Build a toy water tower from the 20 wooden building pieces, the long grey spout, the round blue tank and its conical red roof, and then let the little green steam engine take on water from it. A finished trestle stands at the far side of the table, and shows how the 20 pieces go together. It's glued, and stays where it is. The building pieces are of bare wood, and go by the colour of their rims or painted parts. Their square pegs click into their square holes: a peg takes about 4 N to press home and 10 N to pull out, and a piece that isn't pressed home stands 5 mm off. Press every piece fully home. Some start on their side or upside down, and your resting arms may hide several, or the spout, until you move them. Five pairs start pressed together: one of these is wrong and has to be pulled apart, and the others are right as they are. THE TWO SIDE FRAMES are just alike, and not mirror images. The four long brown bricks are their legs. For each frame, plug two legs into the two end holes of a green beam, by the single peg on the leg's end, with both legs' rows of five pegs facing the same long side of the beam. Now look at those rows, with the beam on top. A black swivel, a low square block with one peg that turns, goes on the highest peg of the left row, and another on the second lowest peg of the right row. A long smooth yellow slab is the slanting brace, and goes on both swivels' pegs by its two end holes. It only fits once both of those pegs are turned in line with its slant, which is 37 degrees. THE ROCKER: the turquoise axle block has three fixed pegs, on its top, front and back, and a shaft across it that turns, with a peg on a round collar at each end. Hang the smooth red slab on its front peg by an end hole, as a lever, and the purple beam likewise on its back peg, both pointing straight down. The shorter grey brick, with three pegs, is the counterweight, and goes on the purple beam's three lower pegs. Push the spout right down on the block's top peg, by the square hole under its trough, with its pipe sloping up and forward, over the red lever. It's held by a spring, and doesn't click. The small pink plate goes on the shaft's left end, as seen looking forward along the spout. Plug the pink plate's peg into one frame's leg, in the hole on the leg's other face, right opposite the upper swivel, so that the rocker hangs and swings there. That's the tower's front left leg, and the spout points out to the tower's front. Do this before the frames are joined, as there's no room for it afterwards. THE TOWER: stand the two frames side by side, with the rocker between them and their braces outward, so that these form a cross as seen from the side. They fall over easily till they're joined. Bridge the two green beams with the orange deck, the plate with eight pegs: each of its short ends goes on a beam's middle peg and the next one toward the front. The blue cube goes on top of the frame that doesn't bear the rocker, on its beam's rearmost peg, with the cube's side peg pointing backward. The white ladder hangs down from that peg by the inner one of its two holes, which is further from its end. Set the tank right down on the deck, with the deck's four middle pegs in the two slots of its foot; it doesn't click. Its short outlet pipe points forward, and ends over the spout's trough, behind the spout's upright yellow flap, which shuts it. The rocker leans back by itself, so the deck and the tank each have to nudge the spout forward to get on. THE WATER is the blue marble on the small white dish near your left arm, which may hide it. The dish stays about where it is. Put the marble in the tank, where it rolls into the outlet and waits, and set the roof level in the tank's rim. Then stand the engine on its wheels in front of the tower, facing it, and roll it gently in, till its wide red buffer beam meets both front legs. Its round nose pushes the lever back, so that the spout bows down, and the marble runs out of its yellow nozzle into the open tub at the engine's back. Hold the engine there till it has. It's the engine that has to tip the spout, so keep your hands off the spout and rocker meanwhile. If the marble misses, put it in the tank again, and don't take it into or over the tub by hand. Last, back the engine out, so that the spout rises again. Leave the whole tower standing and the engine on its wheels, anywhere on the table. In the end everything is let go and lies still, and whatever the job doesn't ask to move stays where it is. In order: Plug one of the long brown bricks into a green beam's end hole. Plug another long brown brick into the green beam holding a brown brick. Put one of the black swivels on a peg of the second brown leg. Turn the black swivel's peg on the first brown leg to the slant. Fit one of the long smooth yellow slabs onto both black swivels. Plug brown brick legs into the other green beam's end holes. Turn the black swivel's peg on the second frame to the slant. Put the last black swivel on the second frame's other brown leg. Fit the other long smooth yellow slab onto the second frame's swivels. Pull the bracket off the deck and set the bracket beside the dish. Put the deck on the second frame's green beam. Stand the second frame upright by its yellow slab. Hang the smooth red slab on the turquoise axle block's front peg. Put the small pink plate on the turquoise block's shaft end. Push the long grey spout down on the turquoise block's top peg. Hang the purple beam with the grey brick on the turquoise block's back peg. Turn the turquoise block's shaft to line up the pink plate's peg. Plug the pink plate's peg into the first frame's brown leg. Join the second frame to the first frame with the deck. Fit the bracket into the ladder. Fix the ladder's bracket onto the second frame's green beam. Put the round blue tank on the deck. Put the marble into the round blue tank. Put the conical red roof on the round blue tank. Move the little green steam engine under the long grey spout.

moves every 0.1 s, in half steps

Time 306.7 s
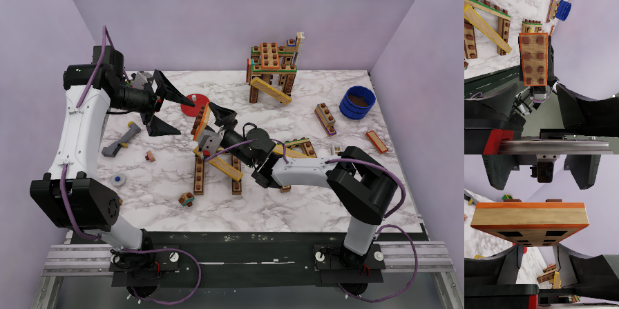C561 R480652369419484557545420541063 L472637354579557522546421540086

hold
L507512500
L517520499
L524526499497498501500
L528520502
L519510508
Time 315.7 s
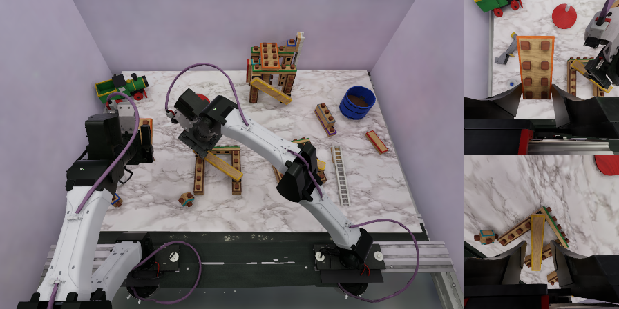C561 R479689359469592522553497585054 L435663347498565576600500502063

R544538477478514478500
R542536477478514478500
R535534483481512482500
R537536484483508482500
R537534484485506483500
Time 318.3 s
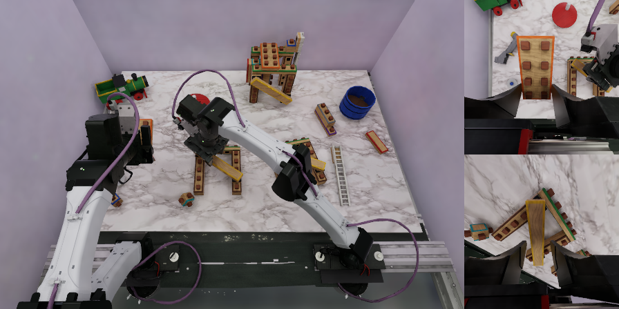C561 R485694355481597514558500581054 L435664347498565576600500502063

R499494502
R500494500
R500494500
R499504494
R497514491497498501500
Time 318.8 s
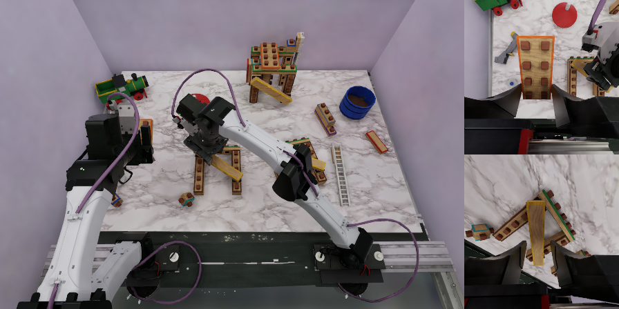C561 R485694355480597515558500581054 L435664347498565576600500502063

R498522489
R493520496
R489516498
R486514500
R488516499
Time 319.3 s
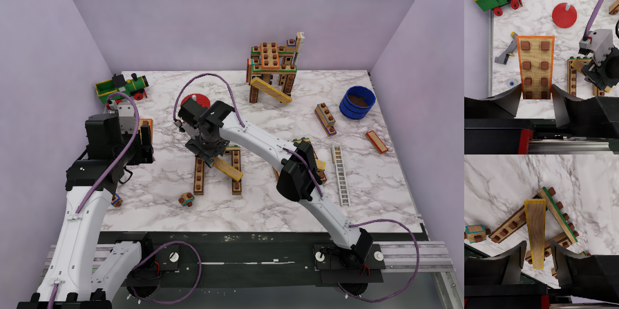C561 R486697355481597515558500581054 L435663347498565576600500502063

R492518497
R493520496
R492516497
R491508496
R489504498
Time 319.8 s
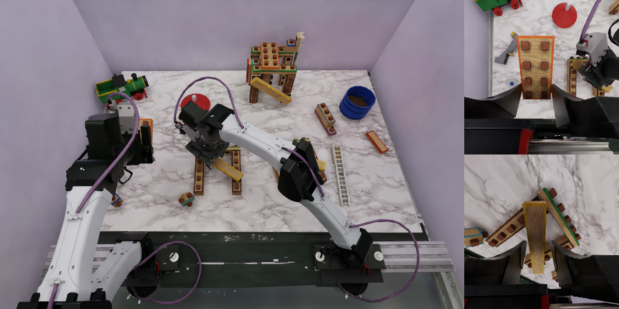C561 R485700355480597515558500581054 L435663347498565576600500502063

R493502496
R494502494
R494502494
R497502493
R497504493
R496502495
R498502496
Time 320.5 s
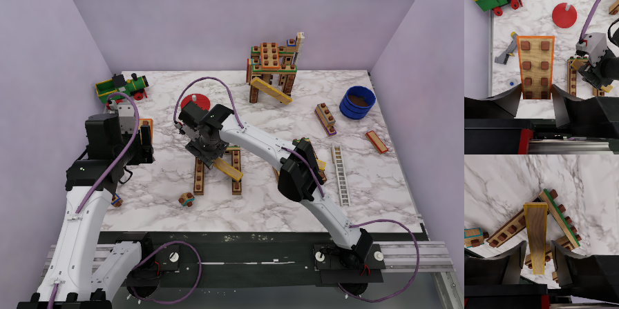C561 R485700355480597514558500581054 L435663347498565576600500502063

R498500496
R498500496
hold
hold
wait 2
R502500501500500500460
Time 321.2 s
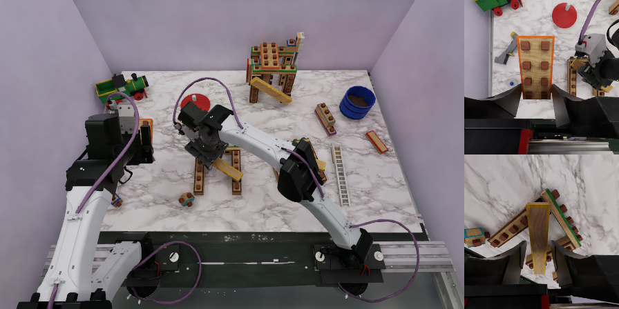C561 R485700354479597514558500581049 L435663347498565576600500502063

R502500501500500500460
R502500501500500500460
R500502500500500500470
R502500501500500500470
R500500500500500500470
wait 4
R500482500 L505494503496496495490
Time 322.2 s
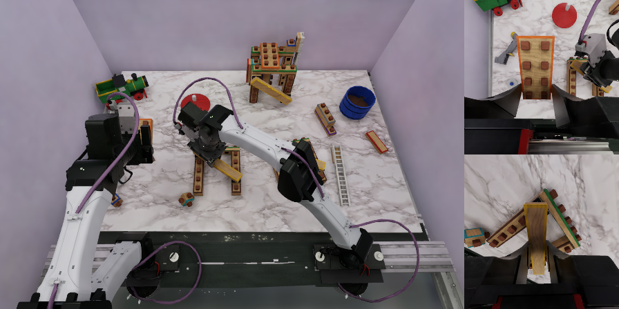C561 R485700354479597514558500581031 L435663347498565576600500502063

R499464502 L509486508491490492490
R509446511502502501490 L509482511488484489490
R519438522502506504490 L511484509485482490490
R544456532500512500490 L506492502482480491490
R564460538498514499490 L503496499481478492490
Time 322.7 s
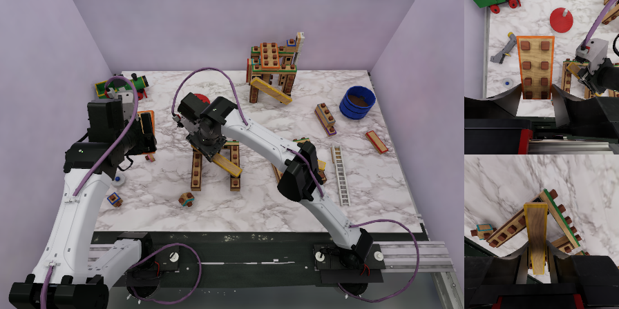C561 R485692356476596516559501581031 L438658351499569572599493508063

R562454544502516501490 L498500496484480494490
R568438545507518504490 L498502496485480497490
R567424544511516509490 L497504493485482497490
R569422544512516511490 L499500497485482497490
R567422547516518513490 L498500499485480497490
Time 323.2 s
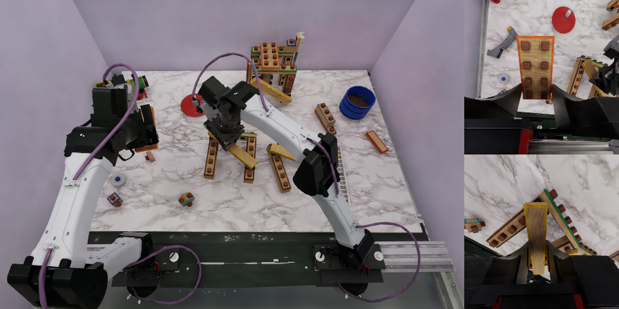C561 R499684362478596519567501574031 L440656353496574568598489518063

R567426551517518514490 L498500499484480499490
R572434550516520513490 L498500499486480500490
R548452539512514511490 L496504495487484501490
R549452535514514512490 L496504492487484501490
R553454533514514512490 L496504492487484501490
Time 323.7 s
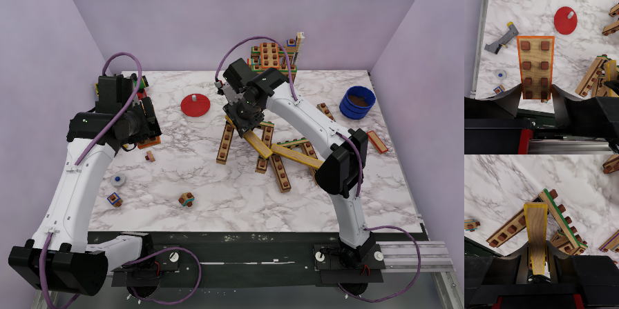C561 R511675368476593526575501566031 L441655355494577563596487526063

R566450532515516510490 L498500499486482503490
R548450529515512510490 L497504498488486504490
R554448534518514512490 L496504495488484504490
R559452530518516512490 L494506494488482504490
R574454525517518511490 L496502495486480503490
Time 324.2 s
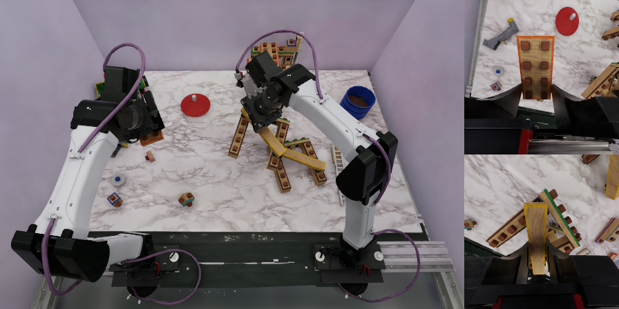C561 R523669369475591532581501559031 L443653357491580559593486533063

R553458525516514508490 L495504497488484504490
R556456528519514511490 L493506496487484506490
R558460522519516511490 L494506494487484506490
R574464515521518509490 L498502496487482506490
R555466518519514508490 L494506494488484507490
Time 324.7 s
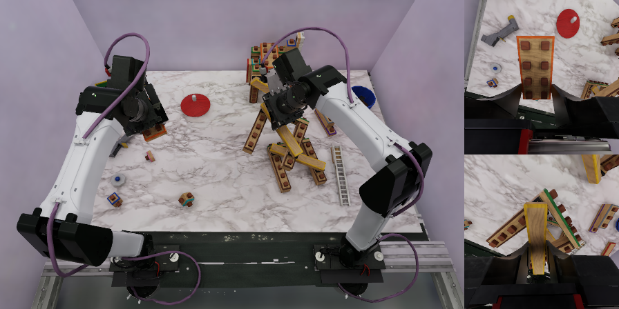C561 R537663368475589539586502551031 L445652360488582555590486541063

R558462522521516509490 L493506493488482507490
R560466518522516510490 L493508493487482508490
R573472513522520507490 L495504497487480508490
R558474514519516508490 L494506494488484507490
R558470514522516507490 L491508492487484508490
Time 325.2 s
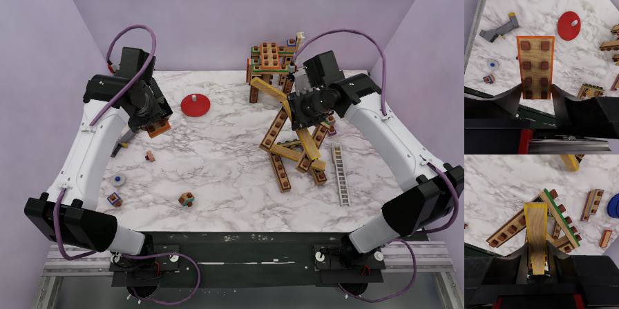C561 R550659365477585547591502541031 L447651362485584552587486548063

R559474513524516507490 L492508490487482508490
R574482504524520507490 L496504495486480510490
R558480510521516504490 L493508493489484509490
R555478510523518506490 L491510492488482511490
R554482509526518505490 L489510491487482513490
